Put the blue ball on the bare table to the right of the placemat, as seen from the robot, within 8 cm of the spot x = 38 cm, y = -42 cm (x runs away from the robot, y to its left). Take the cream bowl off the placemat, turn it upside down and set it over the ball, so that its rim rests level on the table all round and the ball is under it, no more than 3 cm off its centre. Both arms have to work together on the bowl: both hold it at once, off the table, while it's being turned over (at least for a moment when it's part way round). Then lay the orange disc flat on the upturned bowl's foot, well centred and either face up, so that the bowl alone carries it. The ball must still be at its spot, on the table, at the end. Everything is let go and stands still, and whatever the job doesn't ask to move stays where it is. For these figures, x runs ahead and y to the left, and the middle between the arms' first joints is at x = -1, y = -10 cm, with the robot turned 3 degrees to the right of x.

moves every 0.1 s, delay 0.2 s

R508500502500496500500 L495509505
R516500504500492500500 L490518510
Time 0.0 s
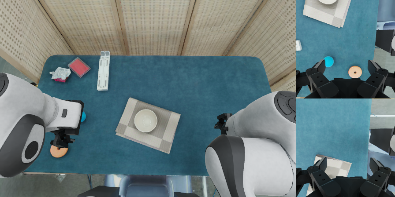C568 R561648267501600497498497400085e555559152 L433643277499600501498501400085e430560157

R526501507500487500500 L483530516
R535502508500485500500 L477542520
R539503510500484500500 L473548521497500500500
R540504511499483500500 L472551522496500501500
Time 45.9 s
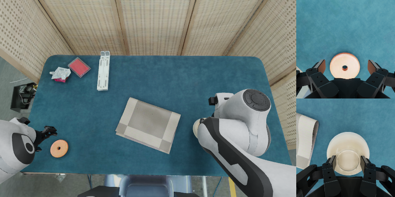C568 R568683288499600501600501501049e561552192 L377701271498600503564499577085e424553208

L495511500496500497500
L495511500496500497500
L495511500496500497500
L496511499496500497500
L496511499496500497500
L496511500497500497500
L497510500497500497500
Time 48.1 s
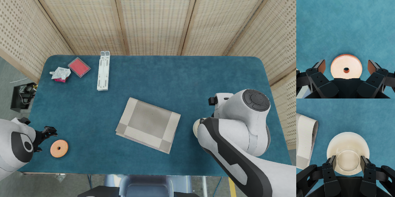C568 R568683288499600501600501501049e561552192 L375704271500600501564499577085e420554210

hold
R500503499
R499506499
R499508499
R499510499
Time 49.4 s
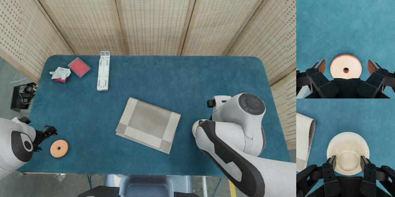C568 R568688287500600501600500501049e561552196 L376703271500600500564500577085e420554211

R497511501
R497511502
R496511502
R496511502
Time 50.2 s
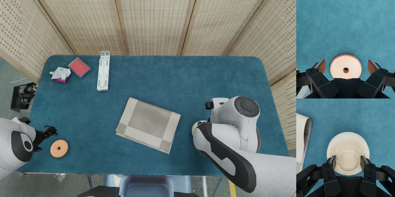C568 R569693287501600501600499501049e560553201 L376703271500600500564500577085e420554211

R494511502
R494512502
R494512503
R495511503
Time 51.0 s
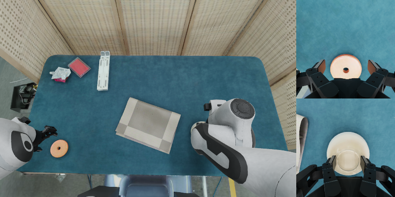C568 R568698287501600501600499500049e559554206 L376703271500600500564500577085e420554211

R495512503
R495511503
R495512503
R495512503
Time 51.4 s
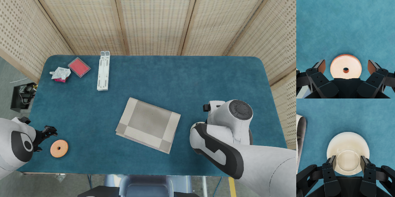C568 R568701287501600501600499500049e559555208 L376703271500600500564500577085e420554211

R495512502
R500500500500500500490
hold
hold
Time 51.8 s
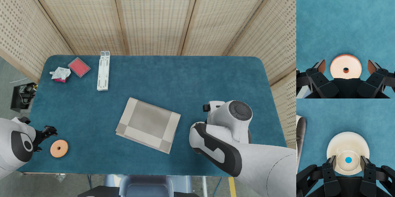C568 R568702287500600501600500500049e558555209 L376703271500600500564500577085e420554210

hold
R500500500500500500522 L499512499
R500500500500500500522 L499523500
R500500500500500500522 L499533500
R499500500500500500515 L500541501
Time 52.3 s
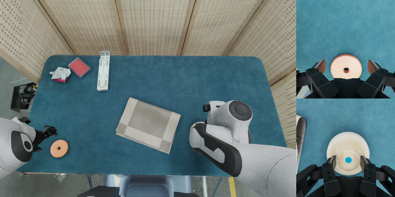C568 R568702287500600501600500500052e558555209 L375703271500600500564500577085e419554211

R499488500 L501544501
R499476500 L501543503501499497500
R503462498 L502533505
R507450495 L501523508
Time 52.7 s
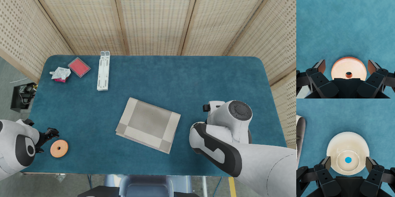C568 R568701288501600502600499500070e559555208 L375710269499600499564502576085e413556214

R510443493499502501500 L500515510
R519445489499503502500 L499510510
R527450485499504501500 L499509509
R534456481499504501500 L500509508
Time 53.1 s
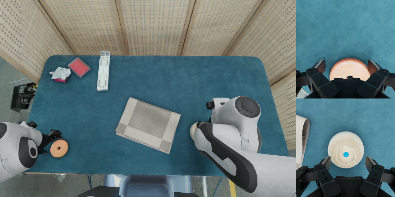C568 R570691287501600502600499500070e561553199 L375715269500600499564501576085e408559218

R527468484 L500510508
R527471483 L500510508
R528471482499501501500 L500510508
R533468479499501501500 L500510508
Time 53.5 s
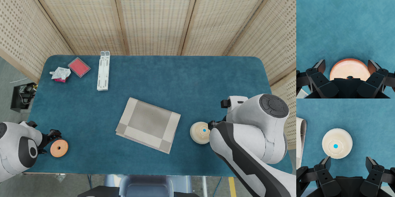C568 R579680284501600502600499495070e563552186 L375715269500600499564501576085e408559218

R527472483 L500510508
R528469482499501501500 L500510507
R529467482 L501509506
R533465481498501501500 L500507504
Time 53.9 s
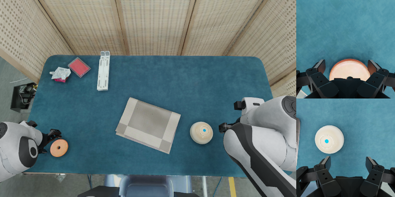C568 R587673280501600502600499491070e564552178 L375715270500600500564500577085e408559218

R527470484 L500504502
R529469483499501501500 L499501501
R530468482
R533466480499501501500
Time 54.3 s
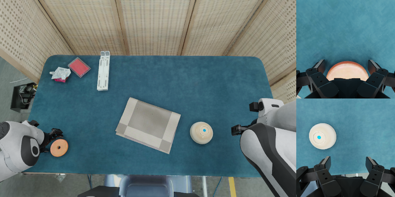C568 R596666276501600501599499488070e564553171 L376718271501600500564500577084e406560220

R527470483
R527470483
R525471483499500501500
R524472484
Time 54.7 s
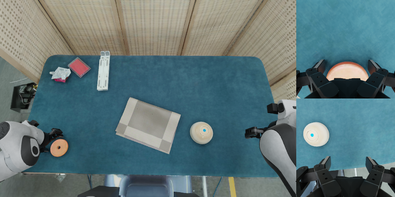C568 R604659272501600501599499485070e564554167 L375718271501600500564500577084e406560220

R522473485499500501500
R517477487
R514480488
R511482489
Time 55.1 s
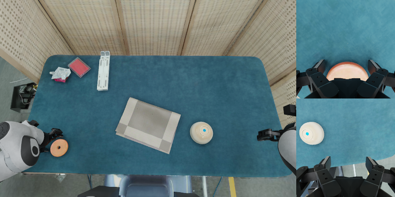C568 R612653269502600501598499482070e563555164 L375718271501600500564500577084e406560220

R510484489498498502500
R509485490
R508485490
R508485491
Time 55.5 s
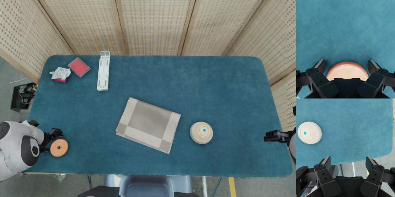C568 R615651268501600501598499482070e563555163 L375718271501600500564500577084e406560220

R508486491499498501500
R506487491
R504489492
R501490492
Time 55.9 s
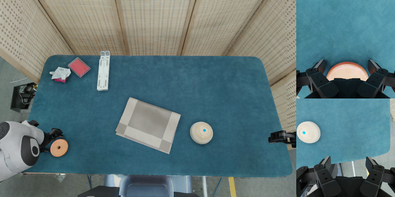C568 R617649267501600501598499481070e563555163 L375718271501600500564500577084e406560220

R500491493
R500491493
R500491493
R500491493
R500491493
R500491495
